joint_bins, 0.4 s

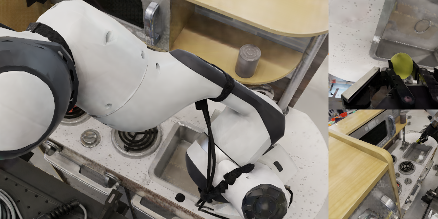R joints 0 66 -34 -96 105 134 -124, 601 -298 59, 48 19 -86, -36 93 0, 36. Camera 228 -311 906, 42 25 -87, 51 -86 0

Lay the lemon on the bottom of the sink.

135 138 138 130 141 140 122 1
